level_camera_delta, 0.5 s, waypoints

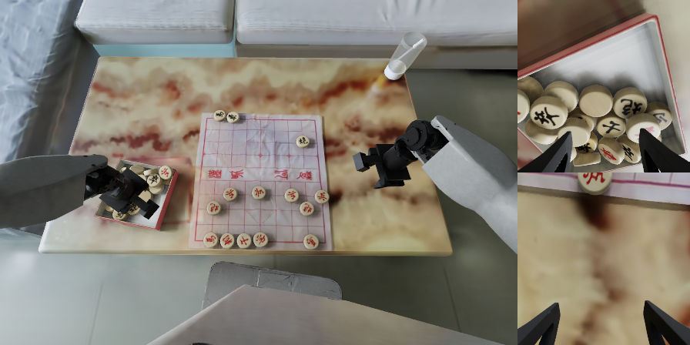R 335 683 268, -14 99 -5, -9 4 100, 67. L -356 721 214, -6 100 6, -56 1 -83, 53. Base. Head 8 68. Camera 822, 0 93 38, 100 0 0

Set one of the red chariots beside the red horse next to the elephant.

R500500500500500500501 L430501495496484494499 B500500500
